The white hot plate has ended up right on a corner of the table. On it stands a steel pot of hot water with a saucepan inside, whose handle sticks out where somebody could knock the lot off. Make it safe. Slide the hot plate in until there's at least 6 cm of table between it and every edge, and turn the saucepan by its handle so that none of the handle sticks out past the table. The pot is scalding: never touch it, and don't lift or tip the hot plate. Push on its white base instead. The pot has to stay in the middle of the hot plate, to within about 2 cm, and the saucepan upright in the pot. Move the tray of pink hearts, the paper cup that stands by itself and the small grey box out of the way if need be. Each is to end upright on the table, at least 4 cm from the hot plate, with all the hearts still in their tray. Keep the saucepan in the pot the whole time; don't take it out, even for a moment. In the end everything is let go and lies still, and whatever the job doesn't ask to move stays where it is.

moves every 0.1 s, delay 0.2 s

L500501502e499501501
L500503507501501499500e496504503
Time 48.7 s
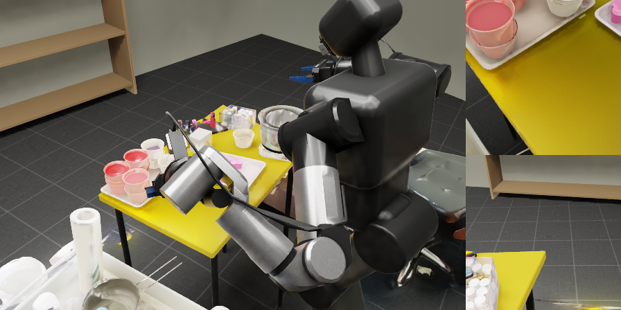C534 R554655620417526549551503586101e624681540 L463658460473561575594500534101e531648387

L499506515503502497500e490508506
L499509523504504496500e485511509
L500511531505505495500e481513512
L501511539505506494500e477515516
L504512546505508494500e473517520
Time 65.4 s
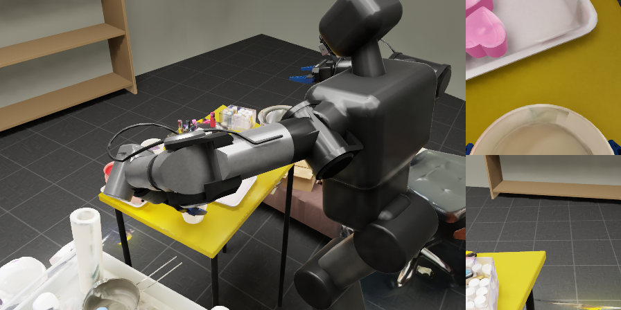C534 R554655620417526549551503586101e624681540 L472697484551572547567501426073e478613414

L501504499500500500526
L501501499500500500517
hold
hold
hold
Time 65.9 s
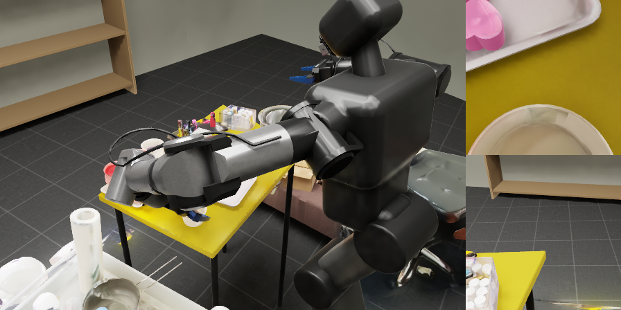C534 R554655620417526549551503586101e624681540 L472700484551572547567501426099e478614414

hold
L499493500
L499486499
L497477498501498499500
L496471497503497498500
L494473495507493496500
L493478494510490494500
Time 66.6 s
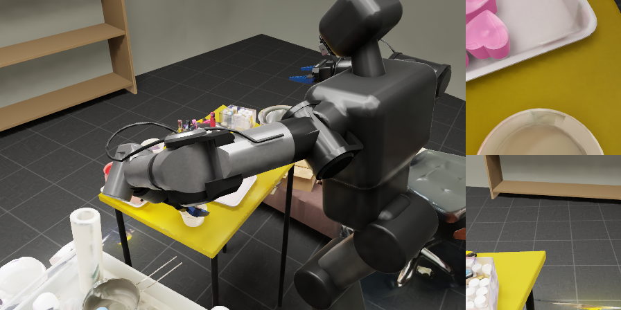C534 R554655620417526549551503586101e624681540 L471691483551571550569501428099e479610412

L491482490509488493500
L491481491510488492500
L491481491510488492500
L492482491510487492500
L492483490510487492500
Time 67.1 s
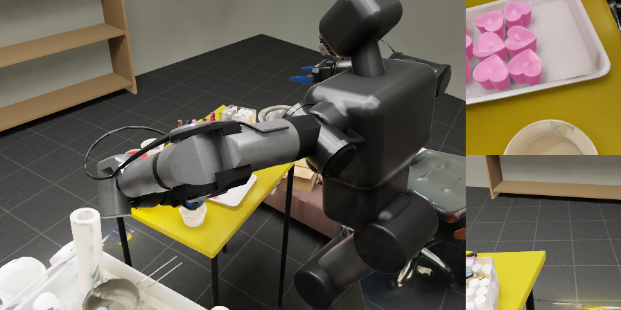C534 R554655620417526549551503586101e624681540 L467680481546552572582505443099e482605408

L493483490510488492500
L492483490510488493500
L492483490510488493500
L495487492508491494500
L496491494505493495500
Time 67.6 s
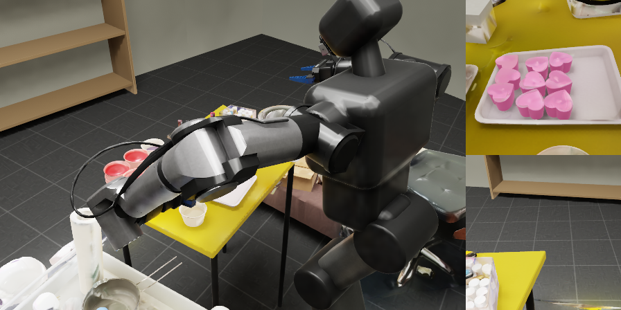C534 R554655620417526549551503586101e624681540 L462669477533530589593503464099e485602406

L498495497503497497500
L501499498
hold
hold
hold
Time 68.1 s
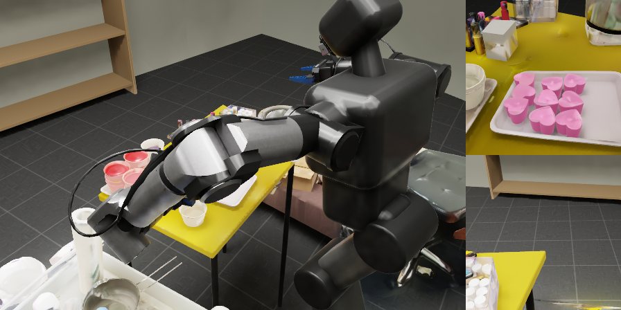C534 R554655620417526549551503586101e625680541 L461667475529524592595500470099e485602405

R501500500e501500501
R504499501e506498503
R508497502501500498500e512496507
R512495504501500496500e518494511
R514493504501499496500e524491514
R517492504501499495500e529488516
R519491504501499493500e533484517
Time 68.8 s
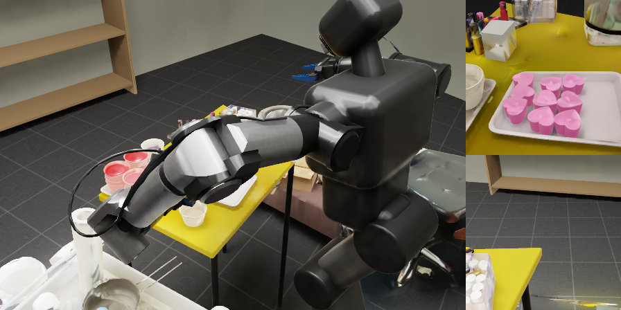C534 R559652621417529548550500587101e634677545 L461667475530524592595500469099e485602405

R519489502501499492500e536479519
R519488500501498492500e538474519
R517487498501497490500e539468520
R515486496500497489500e539462521
R513486493500497488500e537456521
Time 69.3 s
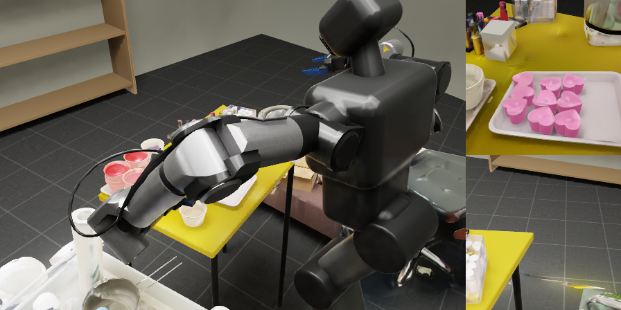C534 R567647621419538545547494588101e649666554 L461667475530524592595500469099e485602405

R510488490499496487500e534452520
R506489486499495486500e529446519
R504490483498496485500e524442519
R501493479497496484500e518439518
R498497476497495483500e511436516
